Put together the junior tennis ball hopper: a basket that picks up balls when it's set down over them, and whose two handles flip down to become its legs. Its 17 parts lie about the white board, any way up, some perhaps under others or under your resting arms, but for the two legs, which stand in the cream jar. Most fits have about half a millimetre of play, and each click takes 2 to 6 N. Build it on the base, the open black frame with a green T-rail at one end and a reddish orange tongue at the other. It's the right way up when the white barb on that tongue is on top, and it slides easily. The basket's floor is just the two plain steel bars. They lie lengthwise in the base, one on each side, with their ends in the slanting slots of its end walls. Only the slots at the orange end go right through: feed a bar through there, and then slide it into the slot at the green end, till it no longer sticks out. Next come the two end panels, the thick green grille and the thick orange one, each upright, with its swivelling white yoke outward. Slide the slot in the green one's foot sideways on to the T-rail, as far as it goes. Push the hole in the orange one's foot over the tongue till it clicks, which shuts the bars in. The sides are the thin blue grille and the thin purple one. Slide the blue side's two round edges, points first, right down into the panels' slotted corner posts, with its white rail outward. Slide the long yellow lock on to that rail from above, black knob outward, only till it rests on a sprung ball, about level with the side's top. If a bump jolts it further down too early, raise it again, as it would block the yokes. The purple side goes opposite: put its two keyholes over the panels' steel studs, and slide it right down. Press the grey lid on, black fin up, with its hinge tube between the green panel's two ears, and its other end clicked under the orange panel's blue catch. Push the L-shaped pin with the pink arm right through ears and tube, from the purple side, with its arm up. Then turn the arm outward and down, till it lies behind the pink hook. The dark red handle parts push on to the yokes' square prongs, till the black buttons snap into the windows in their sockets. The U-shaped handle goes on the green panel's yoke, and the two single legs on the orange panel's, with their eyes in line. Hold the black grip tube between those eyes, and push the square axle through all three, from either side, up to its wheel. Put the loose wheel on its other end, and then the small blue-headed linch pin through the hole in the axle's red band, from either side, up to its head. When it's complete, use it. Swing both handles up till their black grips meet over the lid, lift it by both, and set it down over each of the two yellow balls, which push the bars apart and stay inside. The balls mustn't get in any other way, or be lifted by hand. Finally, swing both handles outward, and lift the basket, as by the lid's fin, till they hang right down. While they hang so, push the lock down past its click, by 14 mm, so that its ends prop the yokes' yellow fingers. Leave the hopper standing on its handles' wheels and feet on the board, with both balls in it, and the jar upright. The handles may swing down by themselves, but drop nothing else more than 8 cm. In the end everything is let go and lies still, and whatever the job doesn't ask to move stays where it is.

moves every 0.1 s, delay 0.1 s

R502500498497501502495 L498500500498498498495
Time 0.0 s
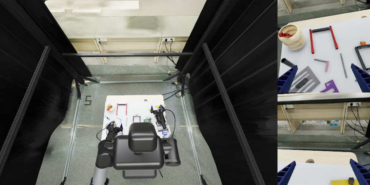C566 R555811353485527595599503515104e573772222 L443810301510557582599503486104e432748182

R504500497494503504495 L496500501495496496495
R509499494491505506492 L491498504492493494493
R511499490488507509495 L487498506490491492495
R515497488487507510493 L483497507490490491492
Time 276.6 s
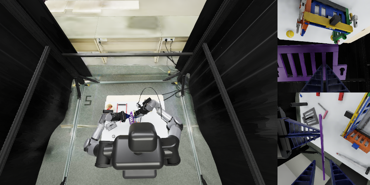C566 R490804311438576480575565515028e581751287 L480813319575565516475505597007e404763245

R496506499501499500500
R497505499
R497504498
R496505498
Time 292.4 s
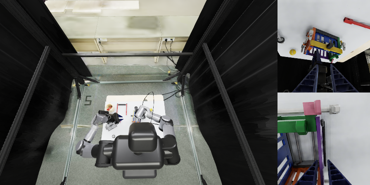C566 R509847318501600501598500482020e561755290 L457815312554583514466506594025e394753241

L473521492497497510500
L472520491497497509500
L471520491497497509507
L471521492496497510507
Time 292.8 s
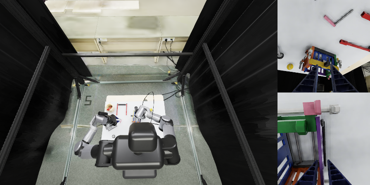C566 R509847318501600501598500482020e561755290 L446823309541590512461505592027e392751239

L472521492496497510500
L471520492497497510500
L471521492497497510500
L472521491496497510500
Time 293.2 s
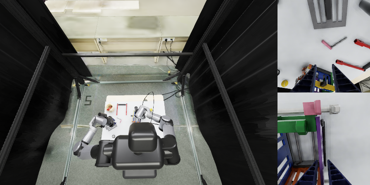C566 R509847318501600501598500482020e561755290 L434832305527596509456504590032e391750238

L474519492496497511500
L477515494497497511500
L482512496497498509500
L489509498498499506500
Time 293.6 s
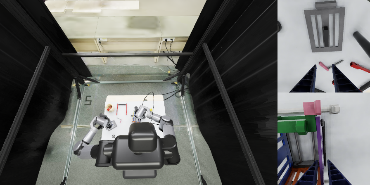C566 R509847318501600501598500482020e561755290 L424839302514599505452502588032e391750238

L493508499499498505500
L494509499499498505500
L495508499498499505500
L496507500499499504500
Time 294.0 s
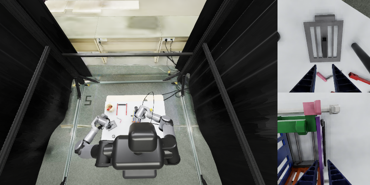C566 R509847318501600501598500482020e561755290 L419843300504600501449501586032e392751240

L497505500499499503500
L499505500
L500505502
L500506502
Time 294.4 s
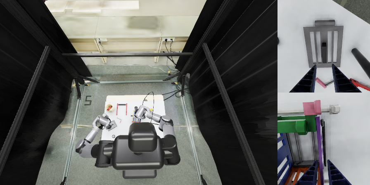C566 R509847318501600501598500482020e561755290 L418845300500600499448501586032e393753241

L500505502
L501504502
L501502502e504505498
L502500502
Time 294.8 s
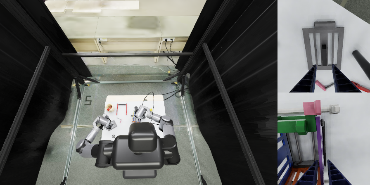C566 R509847318501600501598500482020e561755290 L418847300500600500449500586032e394753241

hold
hold
hold
L501502500
L500505500
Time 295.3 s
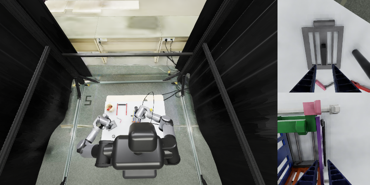C566 R509847318501600501598500482020e561755290 L418847300500600500449500586032e395754241

L500504500
L500504500
L501505501
L501506501
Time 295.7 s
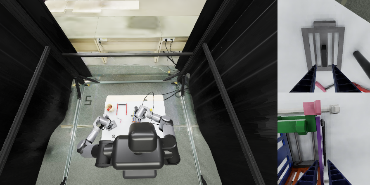C566 R509847318501600501598500482020e561755290 L418849300500600500448500586032e395755241

L501504502
L500504502
L501505502
L501505501
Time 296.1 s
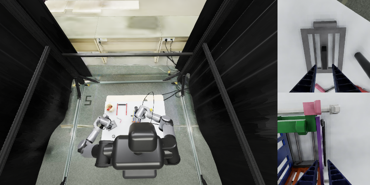C566 R509847318501600501598500482020e561755290 L418851300500600500448500586032e396756241

L501503501
L500504502
L500505502
L500506502
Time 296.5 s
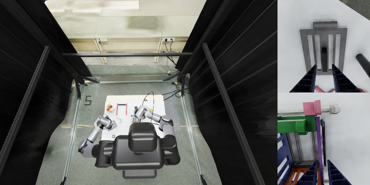C566 R509847318501600501598500482020e561755290 L418852300500600500448501586032e397756241

L501504502
L501503501
L501504502
L500506501
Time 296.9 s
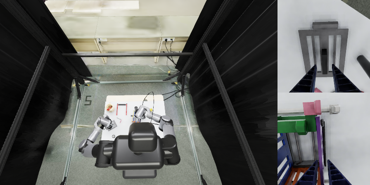C566 R509847318501600501598500482020e561755290 L418854300500600500448500586032e397757241

L500504502
L500503501
L501504502
L501505501
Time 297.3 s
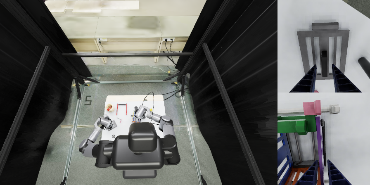C566 R509847318501600501598500482020e561755290 L418855300500600500448500586032e398758241

L501504502
L500504502
L500502502
hold
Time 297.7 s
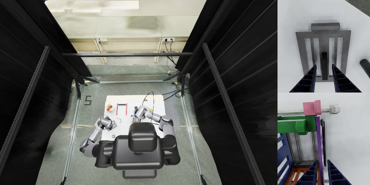C566 R509847318501600501598500482020e561755290 L418857300500600500448501586032e399758242

L501500502
L501500502
hold
L501500501501500500469
L501500501501500500469
L501500500500500500483
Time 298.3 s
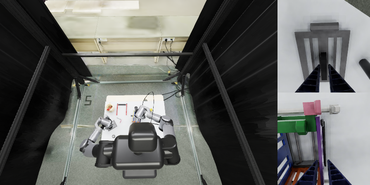C566 R509847318501600501598500482020e561755290 L418857300500600500448500586014e399758242

L500501500500500500492
L500501500500500500491
L500500500500500500491
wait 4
R500495500 L500495500
R500491500 L500490500
R499483500 L501481500500501500491
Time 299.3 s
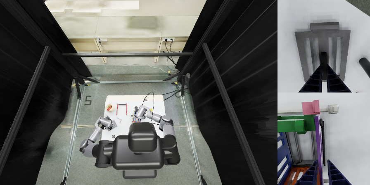C566 R509846318501600501598499482020e562754290 L418856300500600500448500586010e398758242

R498477501 L502476500
R505476501 L509476503500507500491
R512476501 L516478504500513500491
R523481501 L518483506501515500491
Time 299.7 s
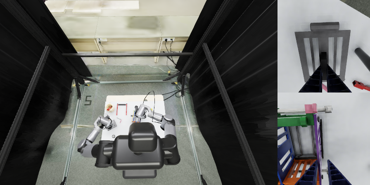C566 R511837318501600501598499482020e566752291 L420847300500600500454500589010e396755242

R529485500 L514489504501514500491
R530488499 L511493503500512500491
R528488499 L511493503500512500491
R531487499 L513492504500513500491
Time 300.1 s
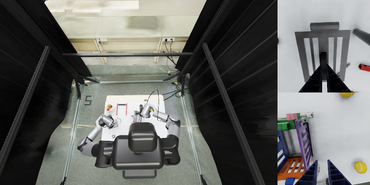C566 R522832319501600501598499481021e576750291 L425844302499600500470500596010e395754245

R531487499 L513492503500513500491
R530488499 L514492504500512500491
R531488498 L515492504500513500491
R531488499 L516492504500513499491
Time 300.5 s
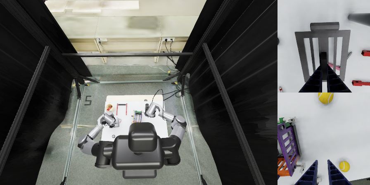C566 R535827319501600501598499481021e588746288 L430841303499600500488500599010e395754249

R530487500 L517493504500512499491
R531487500 L517493504500513500491
R530488499 L518492504500513500491
R530488499 L518492504500512500491
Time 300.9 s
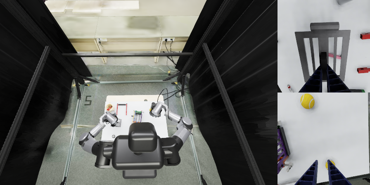C566 R550821319501600501598499482021e599739283 L437838305499600500510500600010e397754254

R531488500 L519492504500513499491
R531488500 L519493504500513499491
R526490499 L522492505500515500491
R522491500 L526490506500518500491
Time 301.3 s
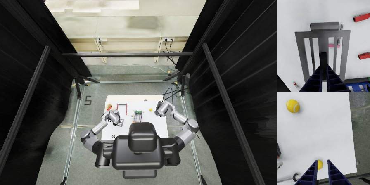C566 R563817319501600501598499482021e607733279 L445835307500600500529500596010e400754260

R511495500 L529489507500518500491
R502498500 L528490507500518500491
L528491507500519500491
L527491507500519500491
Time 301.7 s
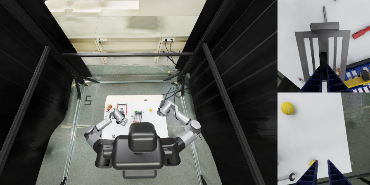C566 R568815320501600501598499481021e610731277 L455831310500600500550500586010e405755267

L528491506500518500491
L527492507500518500491
L527492507500519500491e517490524
L526493507500518500491e517488525
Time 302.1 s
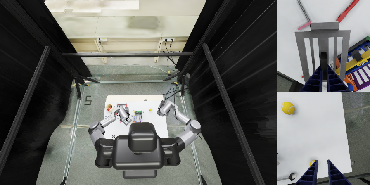C566 R567815320501600501598499482021e610731277 L467827313500600500575500567010e413754277

L526493507500518500491
L526494506500519500491
L524494506500519500491
L523495506500518500491
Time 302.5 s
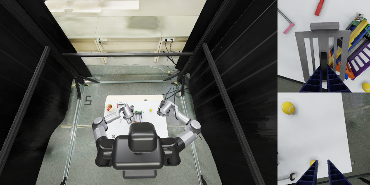C566 R567815320501600501598499481021e610731277 L478825316500600500590499543010e421750286

L522496506500518501491e520487517
L521496505500518501491e519486517
L519496507501518500491
L519498505500518500491
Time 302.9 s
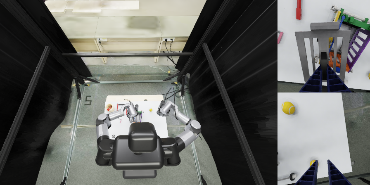C566 R567815320501600501598500482021e610731277 L487823318500600501599500517010e429746292

L518499505500518500491
L518500505500518500491
L516504504500514500491
L514506503500510500491
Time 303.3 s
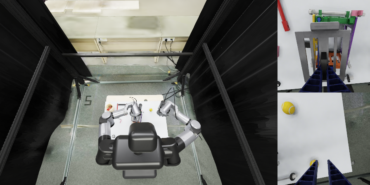C566 R567815320501600501598500482021e610731277 L494823320500600501600500490010e437744295

L509506503500507500491
L505506502
L501507501
L500507501
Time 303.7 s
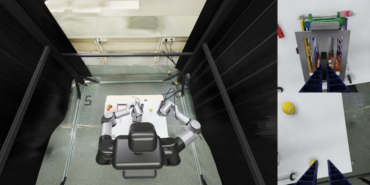C566 R567815320501600501598500482021e610731277 L498826321500600501598500482010e441744296

L500507500
L501506499
L500506499
L500506500
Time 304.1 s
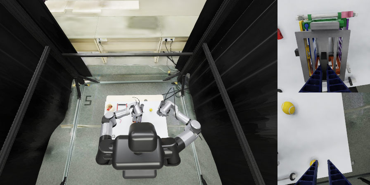C566 R567815320501600501598500482021e610731277 L498828321500600501598500482010e442745295

L500506500
L500504499
L500502499e500496502
Le500496503
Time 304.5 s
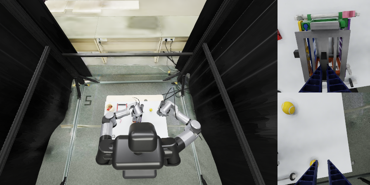C566 R567815320501600501598500482021e610731277 L498830321500600500598500482010e442746295

L499499502
hold
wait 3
L502500500500499500491
L505500500500497501491
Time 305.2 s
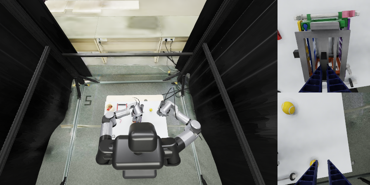C566 R567815320501600501598500482021e610731277 L498830321500600501598500482010e442745296

L506500499
L503500499
hold
hold
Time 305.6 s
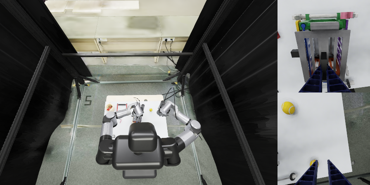C566 R567815320501600501598500482021e610731277 L499830321500600500599500485010e444745296

hold
hold
hold
hold
L500501499
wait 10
L500501500
L500502500
L500503500
L500504500
L500505500
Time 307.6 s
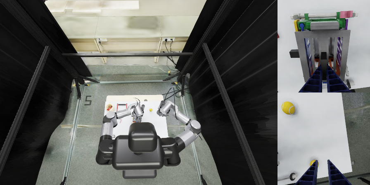C566 R567815320501600501598500482021e610731277 L499831321499600501599501484010e444745295

L499505500
L499504500
L499504500
L500504500
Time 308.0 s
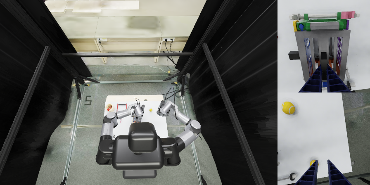C566 R567815320501600501598500481021e610731277 L499833321499600501599501484010e444746295

L499504500
L499503500
L499503500
L499502500
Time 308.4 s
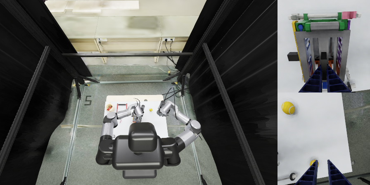C566 R567815319501600501598500481021e610731277 L499834321499600501599501484010e445746295

Le500496503
Le500496503
hold
hold
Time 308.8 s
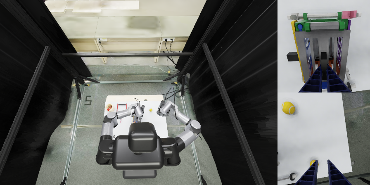C566 R567815319501600501598500481021e610731277 L500834321500600501599501484010e445745295

hold
hold
hold
L499500501
L500499500
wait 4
L500500500500500500517
L500500500500500500517
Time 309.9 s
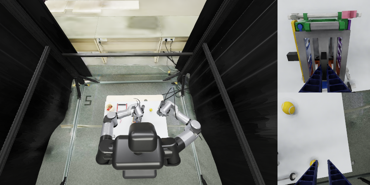C566 R567815319501600501598500481021e610731277 L500834321499600501599501484012e445745295

L500500500500500500513
hold
hold
hold
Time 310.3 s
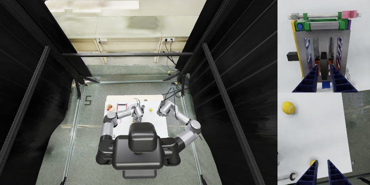C566 R567815319501600501598500481021e610731277 L500834321499600501599501484026e445745295

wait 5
L500494500
L500489500
L499481502
L499476501
L497480502501495500500
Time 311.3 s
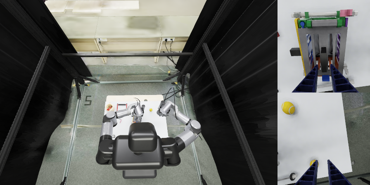C566 R567815319501600501598500481021e610731277 L500829320499600500599501484026e443744297

L494488502500491500500
L486498501500486500500
L480506500500482500500
L474511500500481500500
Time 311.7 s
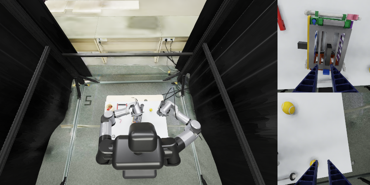C566 R567815319501600501598500481021e610731277 L496825321499600501600501501026e439742297

L472511501500481499500
L468512500499482499500
L466513500499482499500
L479509501500489500500
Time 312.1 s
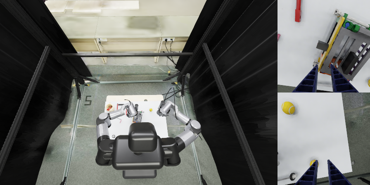C566 R567815319501600501598500481021e610731277 L484829320500600500596500528026e428745293

L479509500500489500500
L472511501500485499500
L473510501500488500500
L476510500500489500500
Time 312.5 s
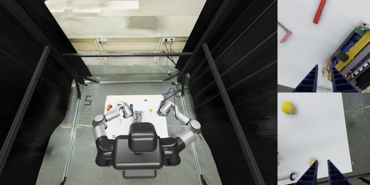C566 R567815319501600501598500481021e610731277 L474833320500600499589500546026e420747288

L471512500500485500500
L473510500500488500500
L476509501500488500500
L470511501500484500500
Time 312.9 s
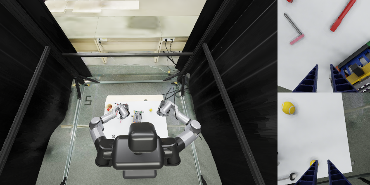C566 R567815319501600501598500481021e610731277 L464837320501600499579500561026e413747284

L475510500500488500500
L477509500500487500500
L475510502500484500500
L478508501500489501500
